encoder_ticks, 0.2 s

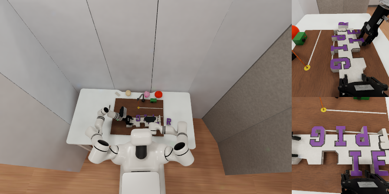R joints 49 111 -151 -96 27 84 86, 281 -67 42, 28 1 -96, 5 -100 0, 50. L joints -33 -103 97 44 -82 -72 98, 347 111 57, 3 -65 -76, -100 -4 -1, 44. Camera -140 -18 1452, 48 0 -88, 3 -100 1
2605,3308,328,959,2351,3005,3031,50,1671,871,3152,2550,1111,1224,3167,44

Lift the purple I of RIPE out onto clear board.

2601,3313,320,981,2346,2985,3025,49,1672,867,3158,2547,1118,1231,3164,44
